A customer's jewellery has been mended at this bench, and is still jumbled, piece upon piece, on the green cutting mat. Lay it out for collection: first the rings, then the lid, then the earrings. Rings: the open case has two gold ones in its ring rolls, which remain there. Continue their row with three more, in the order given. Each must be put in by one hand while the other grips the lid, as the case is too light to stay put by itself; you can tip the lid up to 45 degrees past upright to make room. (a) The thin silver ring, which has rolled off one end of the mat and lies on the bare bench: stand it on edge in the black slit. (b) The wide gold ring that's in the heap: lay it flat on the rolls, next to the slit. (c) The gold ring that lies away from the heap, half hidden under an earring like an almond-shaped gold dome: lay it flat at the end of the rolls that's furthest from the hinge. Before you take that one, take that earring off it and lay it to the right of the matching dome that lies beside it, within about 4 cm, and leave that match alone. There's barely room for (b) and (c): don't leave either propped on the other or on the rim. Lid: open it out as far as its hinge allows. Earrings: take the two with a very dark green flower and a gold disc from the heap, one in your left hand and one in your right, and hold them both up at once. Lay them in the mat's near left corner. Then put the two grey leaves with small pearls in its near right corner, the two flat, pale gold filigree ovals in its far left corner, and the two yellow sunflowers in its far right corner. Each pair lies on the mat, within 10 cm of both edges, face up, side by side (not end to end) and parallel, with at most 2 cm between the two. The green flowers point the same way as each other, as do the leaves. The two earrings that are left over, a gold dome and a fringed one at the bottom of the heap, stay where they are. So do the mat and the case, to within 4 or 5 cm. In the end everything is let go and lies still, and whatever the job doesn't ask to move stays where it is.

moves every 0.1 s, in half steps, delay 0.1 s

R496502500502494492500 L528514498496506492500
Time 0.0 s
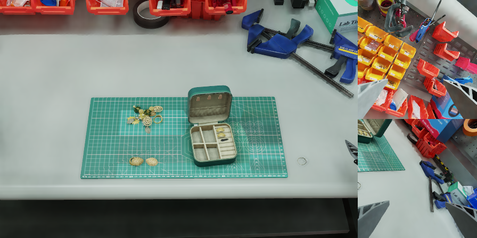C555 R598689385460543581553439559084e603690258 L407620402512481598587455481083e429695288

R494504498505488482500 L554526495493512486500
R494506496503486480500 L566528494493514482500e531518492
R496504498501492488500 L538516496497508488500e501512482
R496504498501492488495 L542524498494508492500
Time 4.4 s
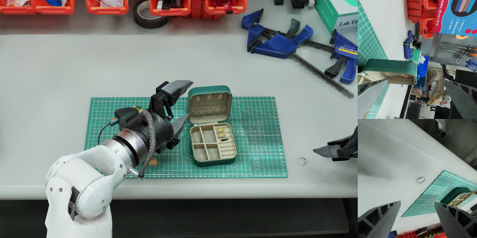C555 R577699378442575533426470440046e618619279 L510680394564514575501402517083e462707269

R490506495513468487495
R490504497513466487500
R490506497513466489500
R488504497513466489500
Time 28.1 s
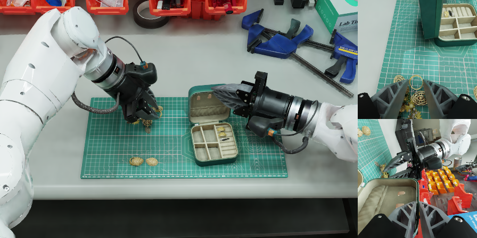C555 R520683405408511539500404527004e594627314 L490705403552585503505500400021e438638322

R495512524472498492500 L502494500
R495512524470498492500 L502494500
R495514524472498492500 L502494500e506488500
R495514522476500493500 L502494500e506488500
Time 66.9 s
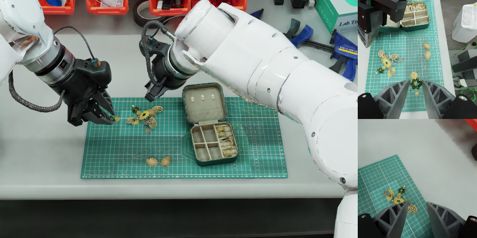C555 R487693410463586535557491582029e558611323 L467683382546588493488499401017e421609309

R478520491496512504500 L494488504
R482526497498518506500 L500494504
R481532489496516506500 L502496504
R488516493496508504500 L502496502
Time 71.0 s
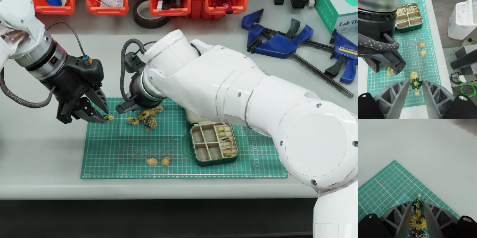C555 R478701409465585539574500568016e551615324 L466682382546588493486500401017e422608308

R498430502
R498458504
R498484504
R500500498
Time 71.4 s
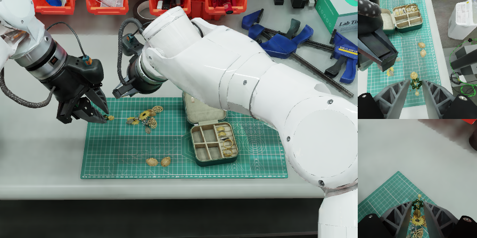C555 R478692409465585539574500568016e551610323 L466682382546588493486500401017e422608308

hold
hold
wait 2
R501502488498484498500 L498522492
R501504476498468496500 L497542482500504500500
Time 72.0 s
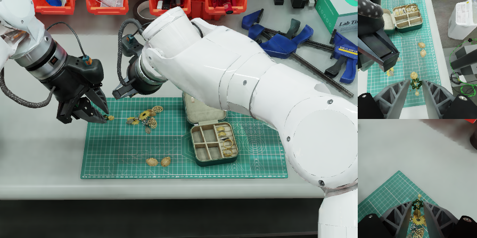C555 R477692407462586535567500574016e552610323 L466684381546588494486500401017e421608308

R505504476498464494500 L493554478
R505506476496464494500 L495554482498504500500
R503508476498464496500 L497556484498506500500
R501510474498464498500 L497556486
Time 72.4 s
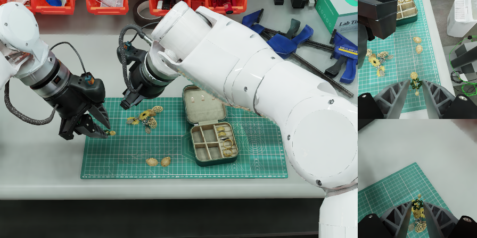C555 R477693401456587522544500590016e552611323 L466695378546588492482500402017e419610308

R504514472498464498500 L495556484500504500500
R503514474500464498500 L495556484
R503516474498466500500 L495552484498504500500
R503514480498472500500 L495544484
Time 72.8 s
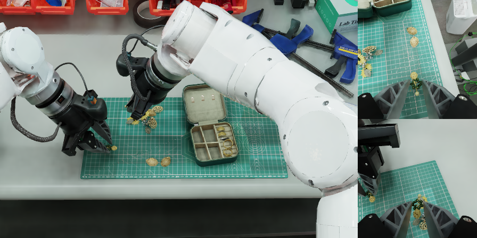C555 R477695396452587510521500598016e551612323 L466704376546588491479500402017e417613308

R503512486500478500500 L495536486
R499512484500476502500 L497526490
R501514482500474502500 L496518496
R503514484500478502500 L496514498
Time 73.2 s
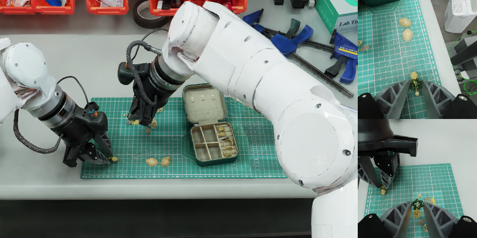C555 R477697392449586500501500600016e550615324 L465710374546588490479500402017e416615308

R501508490500488500500 L496510500
R500508492500488500500 L498504500500500500514
R499508488500482504500 L498502500500500500508
R503512486500482504500
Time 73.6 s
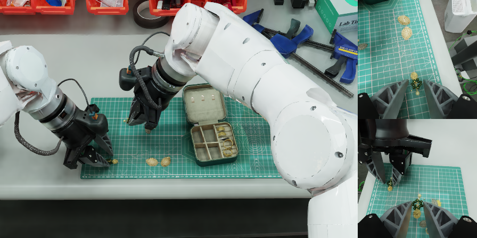C555 R477698390448585496491500600016e549617325 L465711374546588490479500402027e416615308

R503512486500484502500
R502508494500490500500
R500504498
hold
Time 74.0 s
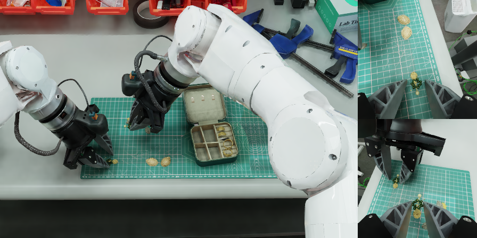C555 R478699389448585492484500599016e549619326 L465711374546588490479500402026e416615308

hold
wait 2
L494470498
L488442493
L494454500
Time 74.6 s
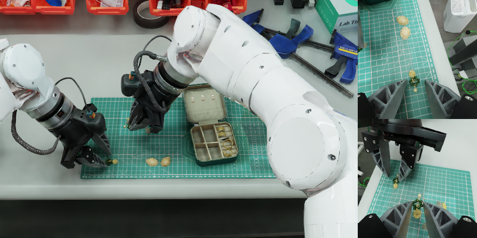C555 R478699389448585492484500599016e548619326 L463704373546588490479500402026e414613306

R485506489 L483466489
R469512480 L463462474
R467510480 L461462478
R467512482 L463470478
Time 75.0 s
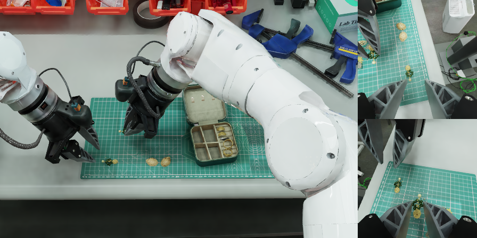C555 R473701386448585491483500599016e547619325 L458698370546588490479500402026e411610302

R467516482 L463476476
R471516482500498502500 L469480480
R479518487 L487490489
R482520491 L496498496
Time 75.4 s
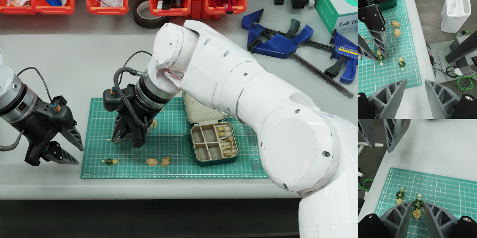C555 R468705383448585492483499599016e546619325 L452694367546588490479500402026e408608297

R485520489
R488516493498498500500
R490514495e484504499
R494508500
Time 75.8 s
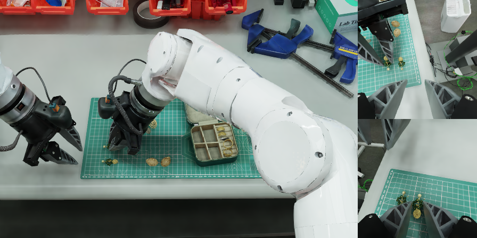C555 R465709381448585489482501598016e544621326 L452694366546588490479500402026e408608297

R500510502 Le510490503
R498510504 Le512488503
R498514500
R498510500
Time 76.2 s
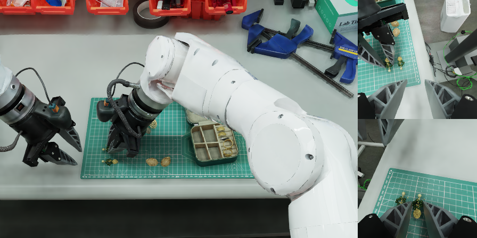C555 R465711381448585490482501598016e543621326 L452694366546588490479500402026e408607297

R500504502502500500514
R500502502500500500508
hold
hold
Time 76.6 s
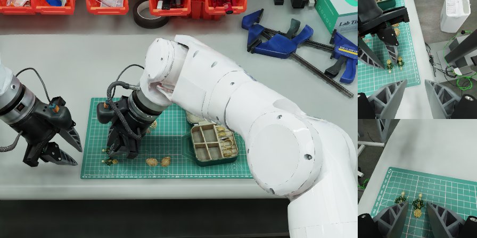C555 R465711381448585490482500598025e543622326 L452694366546588490479500402026e408607297

hold
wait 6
R500484500500508498500
R500470500500514496500
R500464502498522494500
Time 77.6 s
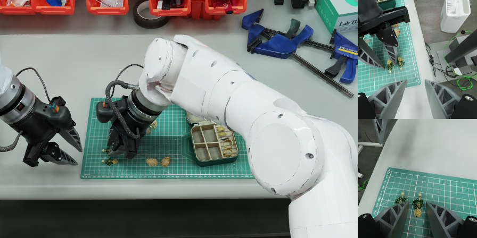C555 R465709381449586493487501599025e543619325 L452694366546588490479500402026e409607297

R502474500497532490500
R506480502499534490500
R510484503498534492500
R516488507498534494500
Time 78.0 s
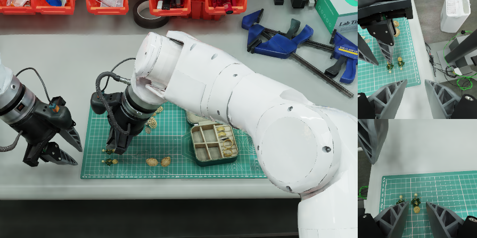C555 R467705382456590503514503599025e545612323 L452694366546588490479500402026e409607297

R516488507498534494500
R518490509498536494500
R518492509500536496500
R518492509500536496500
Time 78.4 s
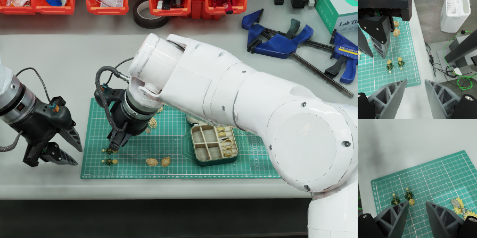C555 R471704384462592514540502591025e547608321 L452694366546588490479500402026e409607297

R518492509500536496500
R517494511502534498500
R520494509502536498500
R520494509504536498500
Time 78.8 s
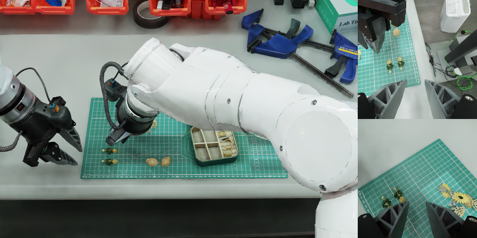C555 R475703387470592524564501577025e549605320 L452694366546588490479500402026e409607297

R520494509504536498500
R520498509504536500504
R519500511506534500500
R522500509506534500500
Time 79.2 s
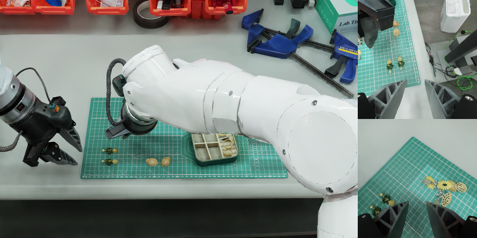C555 R479703390479591536585499553028e548602318 L452694366546588490479500402026e409607297

R520500509506536502500
R518500507506532502500
R516502505506526502500
R514500507506522502500e525522515
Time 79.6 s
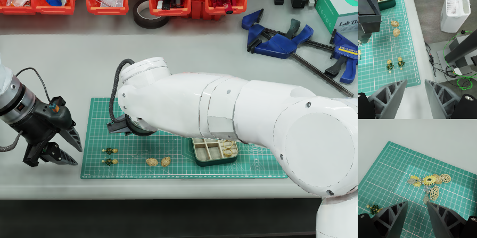C555 R483703392487589544595498533028e549602318 L452694366546588490479500402026e409607297

R514500505506522502500e533532520
R506502502504522506500
R506500502504522506500
R506500504504514502500e519524513
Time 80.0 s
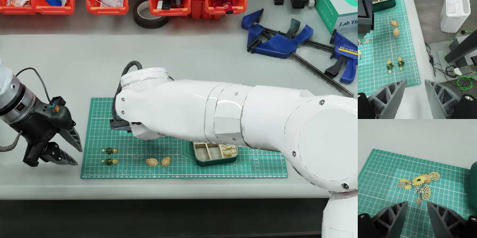C555 R485703393491587549598500518028e552605320 L452694366546588490479500402026e409607297

Re519524513
R496500498
hold
hold
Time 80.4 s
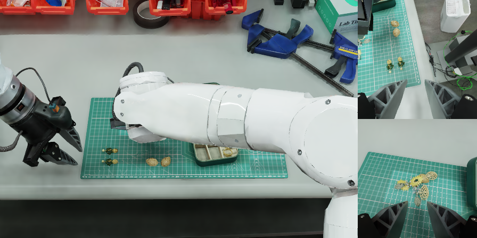C555 R485703393492587549599500517028e553608322 L452694366546588490479500402026e409607297

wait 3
R500518504500504500496
R498538508500508502500
R498544504500506500500e501550520
R498536502500504500500e509552521
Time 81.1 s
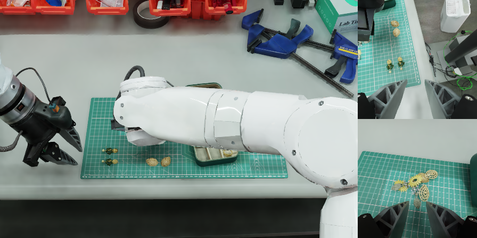C555 R486709394494586550599499513025e552612323 L452694366546588490479500402026e409607297

R494522500
R498510502
R500504502500500500495
R500504500500500500495e504512504
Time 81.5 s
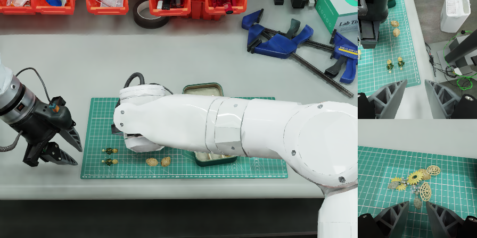C555 R485712394494586550599500512021e554617325 L452694366546588490479500402026e409607297

R500504500500500500494e504512504
R500504498498500500494
R500504498498500500494
R502504498498500500494
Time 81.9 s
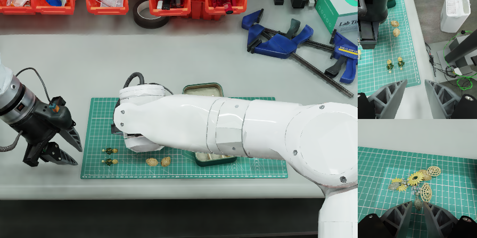C555 R485712394494586550599501511013e554618325 L452694366546588490479500402026e409607297

R500504498500500500495
R500502498500500500495
R502502498498500498495
R502502498498500498495
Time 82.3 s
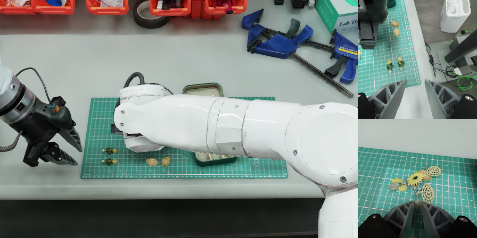C555 R485712394494586550599500512011e554618325 L452694366546588490479500402026e409607297

R498498498500500500507
R496492498
R490486491
R487482489e504508502
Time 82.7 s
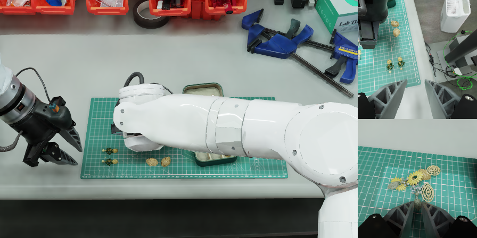C555 R485712393494587549599500511011e554618325 L452694366546588490479500402026e409607297

R486458491e510502501
R490442491
R494454500
R496480504
